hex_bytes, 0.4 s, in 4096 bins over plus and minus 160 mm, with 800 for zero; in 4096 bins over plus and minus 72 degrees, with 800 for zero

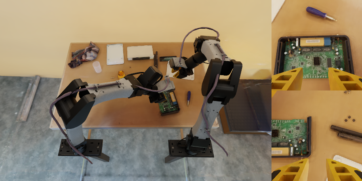R 193 734 482, -63 77 -7, -20 -8 98, 21. L 124 742 363, 65 75 14, 19 2 -98, 31. Camera 846, -2 89 46, 100 2 0

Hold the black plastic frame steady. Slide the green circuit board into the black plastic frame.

done
